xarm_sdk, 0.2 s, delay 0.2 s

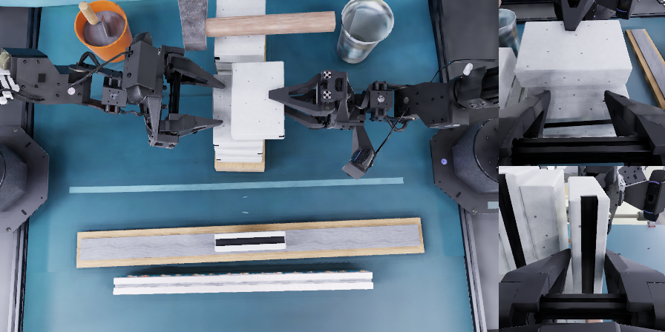R 80 -62 189, 7 100 -1, 0 1 100, 30. L 81 32 183, -7 -94 -34, -100 7 0, 55. Camera -156 -11 847, 20 -1 -98, -4 -100 0
right.set_servo_cartesian([80.3, -62.3, 188.5, 90.6, 0.0, 175.9])
right.set_gripper_position(377)
left.set_servo_cartesian([81.3, 32.5, 182.7, -179.8, -70.3, -94.4])
left.set_gripper_position(691)

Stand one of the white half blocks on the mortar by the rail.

right.set_servo_cartesian([79.5, -67.0, 203.9, 90.0, 0.0, 175.7])
right.set_gripper_position(223)
left.set_servo_cartesian([80.1, 40.8, 179.5, -180.5, -70.0, -94.0])
left.set_gripper_position(685)
